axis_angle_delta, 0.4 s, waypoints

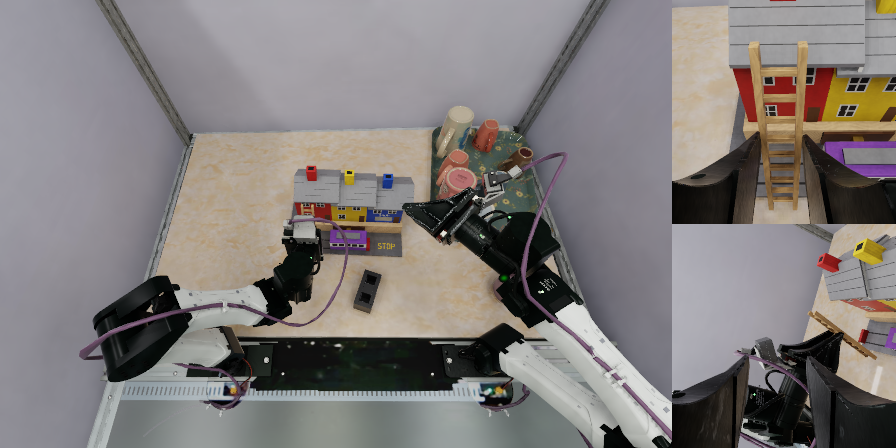R 229 -107 322, 75 66 -1, 27 -31 -91, 42. L 288 115 146, 99 -5 -9, -5 -100 0, 29. Camera -110 21 863, 50 3 -87, 0 -100 -3

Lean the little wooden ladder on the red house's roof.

right position: 0.0 0.0 0.0; gripper: 4.2
left position: 2.3 -0.2 -0.6; rotation: -0.67 -0.72 0.21 2.8; gripper: 1.8
